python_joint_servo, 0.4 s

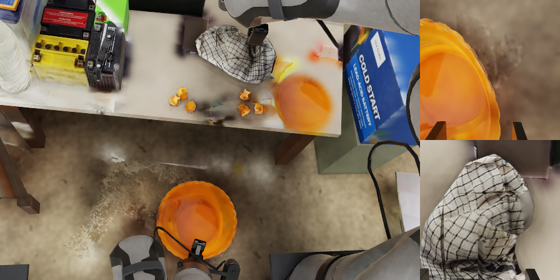R joints 30 11 -16 -130 2 146 -72, 541 -221 470, 9 0 -100, 99 -10 9, 76. L joints -115 66 18 -126 -24 192 22, 91 -113 127, 34 -12 -93, -89 27 -36, 56. Camera -3 1 1234, 34 -15 -93, -5 -99 14
right.servo_j([0.524, 0.195, -0.281, -2.273, 0.040, 2.541, -1.265])
right.gripper.move(0.076)
left.servo_j([-2.006, 1.145, 0.312, -2.198, -0.411, 3.345, 0.387])
left.gripper.move(0.056)

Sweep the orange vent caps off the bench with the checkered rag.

right.servo_j([0.511, 0.201, -0.267, -2.279, 0.020, 2.563, -1.247])
left.servo_j([-1.989, 1.156, 0.298, -2.197, -0.407, 3.341, 0.366])
